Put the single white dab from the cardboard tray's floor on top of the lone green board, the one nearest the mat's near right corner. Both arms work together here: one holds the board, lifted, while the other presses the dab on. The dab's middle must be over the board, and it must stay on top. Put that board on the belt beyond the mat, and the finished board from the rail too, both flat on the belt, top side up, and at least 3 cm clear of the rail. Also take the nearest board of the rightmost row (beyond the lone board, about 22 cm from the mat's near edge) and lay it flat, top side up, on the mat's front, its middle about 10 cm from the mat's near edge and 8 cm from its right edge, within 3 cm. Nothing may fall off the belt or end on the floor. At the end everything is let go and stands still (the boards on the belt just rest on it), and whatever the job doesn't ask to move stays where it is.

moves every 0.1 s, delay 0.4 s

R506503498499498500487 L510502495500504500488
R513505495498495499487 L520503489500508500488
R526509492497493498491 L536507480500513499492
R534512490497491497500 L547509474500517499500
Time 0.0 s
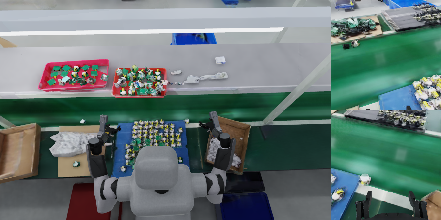C559 R575793407474557578595499532071e576786283 L413796397516560578598501479071e421783270

R543516487495489496500 L554511470499520500500
R547517484494487496500 L556511468500521500500
R550517484495487496500 L557512467500522499500
R550518484495487496500e547463502 L558513466499522499500
R550517485494487496500e547458505 L557511467499521499500
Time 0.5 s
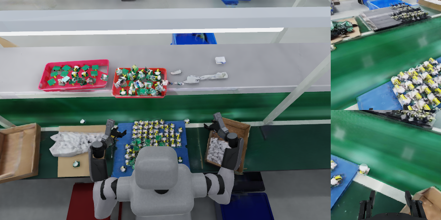C559 R584797403464561571589498546058e587781283 L429798389533559574591501459059e420781263

R548522482492486494500 L557511467500521499500
R540518486494488496500 L557511467500522500500
R534513490495490497500 L558511467500522500500
R524509493496493498500e518473515 L558509468500522499500
R519507494497495498500e515475511 L558509468500522499500
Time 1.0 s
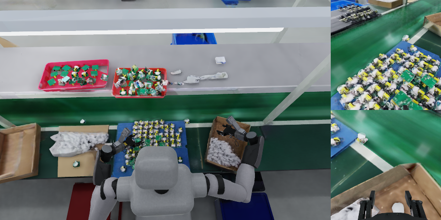C559 R607805395452569554573498568058e608765285 L459803374559558556569500427059e416777256

R510506495498497499500 L557509469500522499500
R504503498 L557509469500522499500
Re507488498 L553509471501520499500
Re508485497 L551507473501519499500e501506530
R503505495 L538505480500514499500e499504528
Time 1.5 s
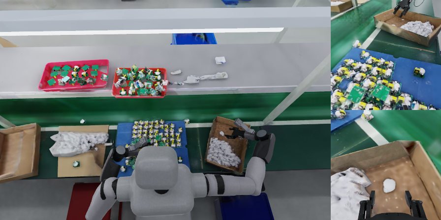C559 R620810391447574542562499578058e617753293 L490808358577557529535500406059e413777261

R501504497 L525504487501510500500
R500503498 L512503494500505500500
R499502499e504492498 L505500498
R499502499e504492498
R501504496
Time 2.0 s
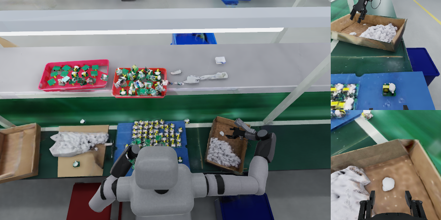C559 R620810391447574542562500579058e619749293 L513811345583556505506500400059e414780273

R500503498
R499502498
R499502499
hold
hold
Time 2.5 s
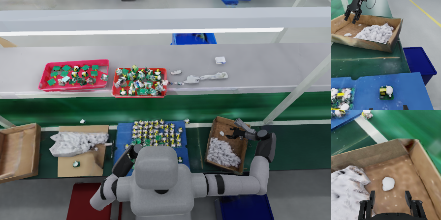C559 R621811391447574542562500578058e620747293 L515812344583556502502500400059e414781275

hold
hold
hold
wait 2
R497509503 L508506500
R493517506 L516511500
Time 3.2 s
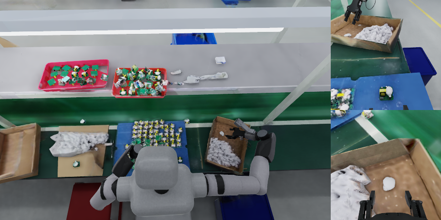C559 R620811391447574542562500579058e620747293 L516812344583556502502500400059e415781275

R488524508 L524516500
R487527510e495507511 L529519501
R487524510e496504511 L525517500e514506510
R490519508 L519514500e510504509
R491512507500500500489 L512512501501501500489
R492509506500500500489 L510510500501501500489
R496505503500500500460 L505506501500500501460
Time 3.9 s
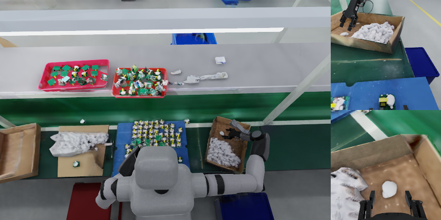C559 R616821394447574542562500578058e618751297 L526819344583556501502500400059e421784277

R498502501500500500460 L501502501500500500460
R500501500500500500465e503494501 L499500501501500500464
R499500500500500500474e503494501 L499501501500500500465
R501500499500499499474 L499501501500500500465
R500500499500500500474
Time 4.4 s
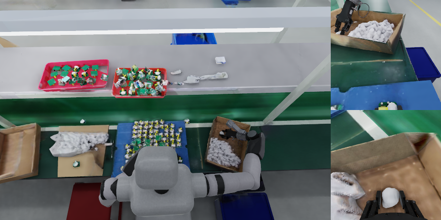C559 R613827397448574542562500578031e616753300 L531824344583556501501500400037e424785280

hold
hold
R500488500 L499492501
R500477500 L499483501
R501458502 L502471507
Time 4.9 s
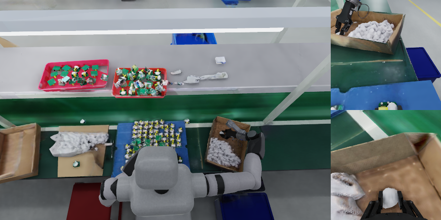C559 R613827397448574542562500578027e617751300 L531824344583555501501500400036e424785280

R500446501 L503466513501501500490
R486448499501495499490 L508472527502503499490
R471456497501492499490 L511482538502505499490
R453472496501489500490e508476494 L512490548501505500490
R444486494501487499490e505485499 L514492553501505500490e515487562
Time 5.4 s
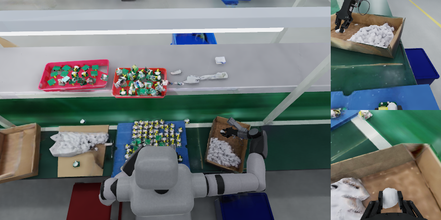C559 R612816397447574541563501578027e620746297 L531817345583556500501499400036e425785283

R438497490500486499490 L515493556501506500490e515479565
R434496492500486500490 L513495558502507501490
R432495492500486500490 L513493551501506501490
R431493493501485501490 L513494545500505500490
R435493494501486501490 L510495533501503500490e513472537
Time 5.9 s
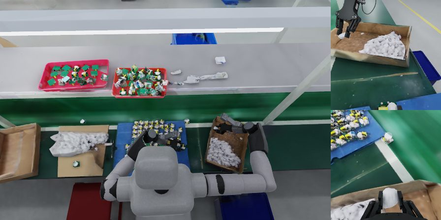C559 R592801394442574533549500587027e624737294 L537810366583555492491499400036e431782306

R439494495501487501490 L507496525501502501490e506474529
R453494497501490501490 L500501513
R466494498501493501490e496502513 L500500504
R484496500501496501490e500496507
R496498500 Le495496504
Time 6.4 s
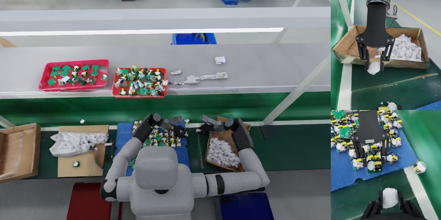C559 R560800389436575517527501596027e621744299 L542807387582555485482500402036e441770329

Le495496504
L498502502
hold
hold
hold
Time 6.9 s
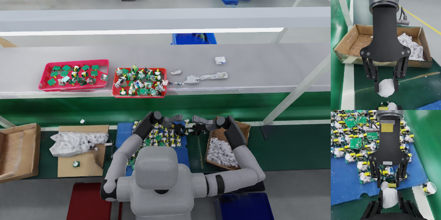C559 R548798388434574512518500598027e618746304 L543807389582555484481500402036e441766332

hold
R490502502
R480505503
R479510502
R484514502
R492514501e498501504
R496510500e501497502
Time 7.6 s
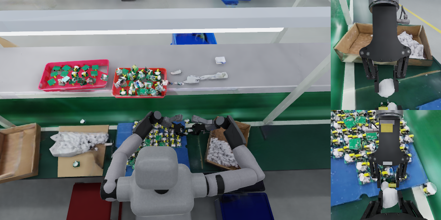C559 R546799389434574513519500598027e618747305 L542808390581556485481500402036e440766333

R501505500
R501503500
R501503500
R501503500
R501501500500501499523
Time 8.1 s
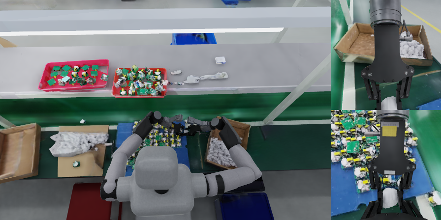C559 R541804389434574512518500598027e616749307 L542808390581556485481500402036e440766333

R501499500500501499523
R501499500500500500519e503493501
Re503494501
hold
hold
hold
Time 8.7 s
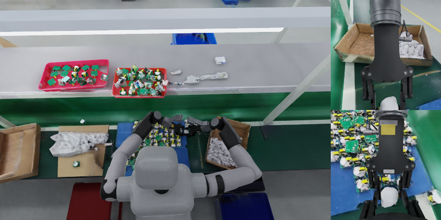C559 R541804389434574513519500598046e616749307 L542808390581556485481501402036e440766333

R508491498
R515482496
R522476501500506499508 L493501508500495500490
R524474507501511499508 L487502517500490500490e482499498
R515489513501518499505 L474506529499482500490e475503493
R505503518501524499500 L465509538500477501490
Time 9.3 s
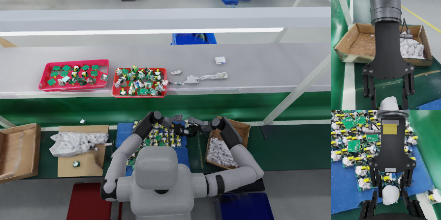C559 R543803388434574512518501598048e618746306 L542808390581556485481501402036e440766333

R498511517499526500500 L462508542499473500490
R498512519499528500500 L461508544499472500490
R495511520500529500500 L460508545500472500490
R494511520500529500500 L459508545499472500490
R493510521500528501500 L460508544499472500490
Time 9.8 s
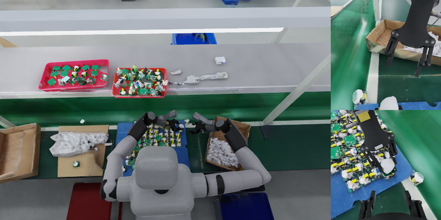C559 R550798395442575532549500587056e621742301 L532808404583555510511501401036e432768329

R492509522500529502500 L461507545499471500490
R491508521501528503500 L465507542499473499490
R490507520501526503500e441547507 L466508541499474499490
R493506515500520503500e457528508 L470516534499478499490
R495503512500513502500 L477522527499482499490
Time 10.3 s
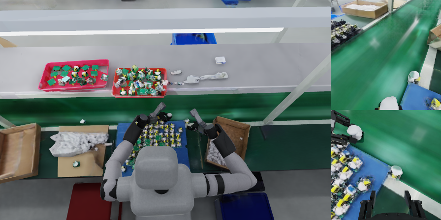C559 R551807406471577556588498548056e610760300 L510811429566556550560501420036e431773322

R497501507500507502500 L487530514499490500490
R498499503 L497531503
R503497502e515491504 L498525499
R504497502e519488505 L499517499
R504499501 L501507500
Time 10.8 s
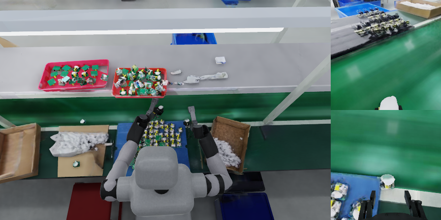C559 R549811413492577563599499514056e588779302 L494818447542555572586500449036e440775322

L500503499
Le496498502
hold
L497501500
L498501500
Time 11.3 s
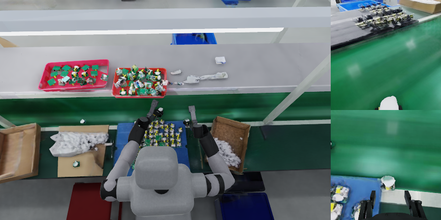C559 R549810414492577564599500512056e591777303 L494826448541555572587500451036e442774323

hold
L498501500
L498501500
L498501500
L498501500
L498501500
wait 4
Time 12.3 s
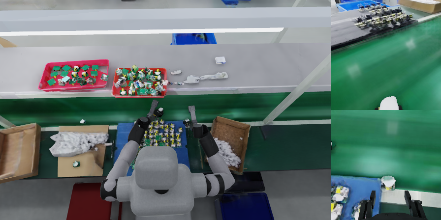C559 R549810414492577564599500512056e591777304 L494826447541555572587500450036e442774323

R499508505 L500500500500500500523
R498516509 L500500500500500500523
R498524512 L500500500500500500519
R498527515e503494513 L500501500500500500505
R498523514e502494514 L495491492
R499518512 L491481485
R499512510500501499492 L485474477e471510479
R498510508500501499492 L482470472e468509476
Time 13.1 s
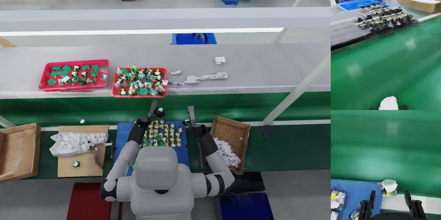C559 R548816418491576564599501512056e591776305 L494826447541555572587500450057e441774323

R498504505500500500460 L477471468
R499502502500499500460 L476471467
R499500501500500500464 L478477473
R500500500500500500464 L483482479
R499500500500500500464e504497501 L491491488
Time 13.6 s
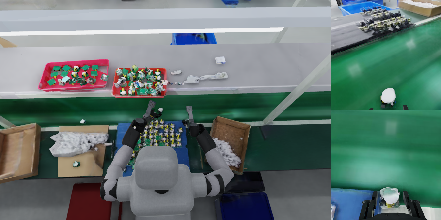C559 R547825424493577564599500511043e590775310 L488814437541556572587500450058e430778315

L496499496
L499502499
hold
hold
hold
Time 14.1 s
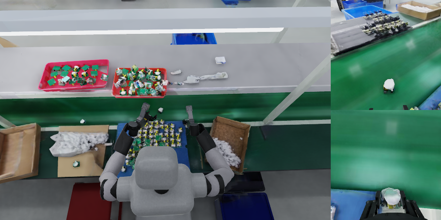C559 R547825424493577564599500511037e590774311 L480805427541555572587500450058e422780305

R500490501
R500481502
R500478517
R501481531
R501488538
R499496539
R498508528
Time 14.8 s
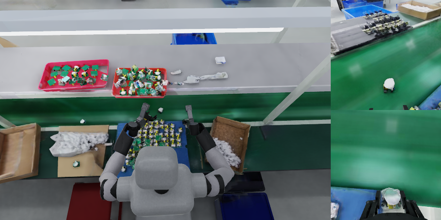C559 R546822424493578563599499512037e590774313 L480805427541555572587500450058e421780305

R499516516
R499517505
R499512501
R498505501500500500520
R498502500500499500520
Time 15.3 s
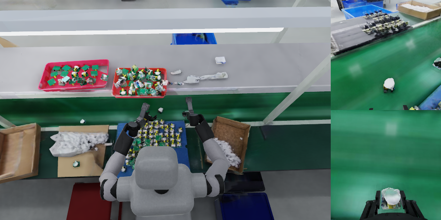C559 R547820439493576564599500511037e585770324 L480805427541555572587500450058e421780305

R499501500500499500517
hold
hold
hold
hold
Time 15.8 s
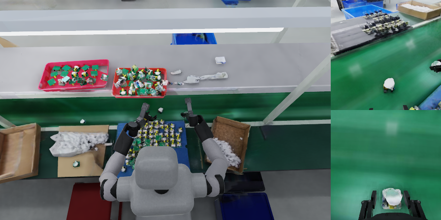C559 R546825441492577564599500512054e584770325 L480805427541555572587500450058e421780305

R500488498
R500477496
R499463491501499501507
R501457485501497501507
R498469471500490501500
R497483460500484500500
R497496447499479498500
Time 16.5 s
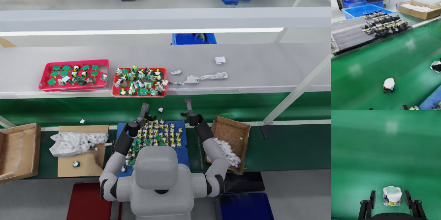C559 R546822439493577563599499513056e585770325 L480805427541555572587500450058e421780305

R495502438498475497500e553465469
R494507433497474497500e549458471
R495506433497474496500
R494506432497474496500
R493506433497473497500
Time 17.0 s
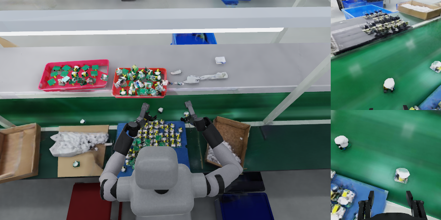C559 R543809422478577559594500535062e600765315 L480805427541555572587500450058e421780305

R494506436497475497500
R495506440497477497500
R495504454498483498500
R497503468498488499500
R498502484499494500500
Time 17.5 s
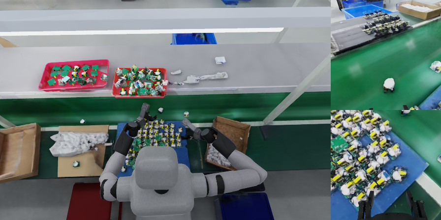C559 R538811385454581537562499579062e620743302 L480805427541555572587500450058e421780305

R500501495
R499500498
R498500498
R499500499
R499500498
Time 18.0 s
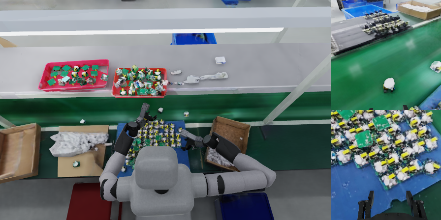C559 R537813369449583524542500591062e624734298 L480805427541555572587500450058e421780305

R498500498
R498500499
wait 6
R495510501
R490520503
R488525504
R487524504
R489518504
R491512504
R496506504500500500460
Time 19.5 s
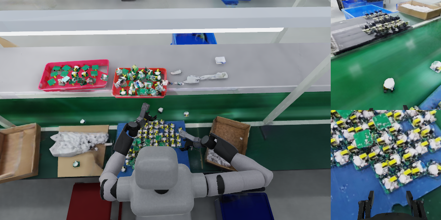C559 R534817369449583524542499591062e623738299 L480805427541555572587500450058e421780305

R500504501500500499460
R500501501500500499460
R500501500500500500460
R500501500500500500460
R500501500500500500460
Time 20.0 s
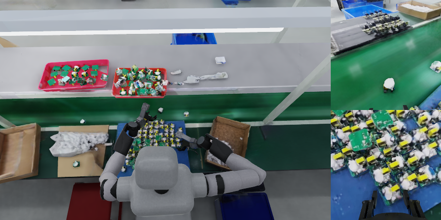C559 R530824371449583524542500591047e619745302 L480805427541555572587500450058e421780305

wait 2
R503490497
R506480495
R506477486501496500490
R503480477502492500490
R499490461501487500490
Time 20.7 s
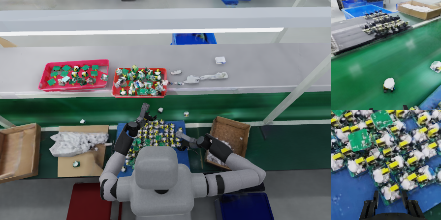C559 R530824370449583523542500591044e620744302 L480805427541555572587500450058e421780305

R496496450501484499490
R495502446500485499490
R495503449499486500490
R498512465499490499490
R499521479499495499490
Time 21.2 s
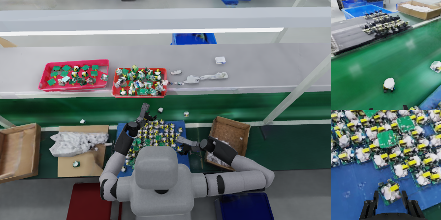C559 R530816357446582516528499596044e624735298 L480805427541555572587500450058e421780305

R498519489
R500514496
R500507500500500500520
R500503500500500500520
R500501500500500500517
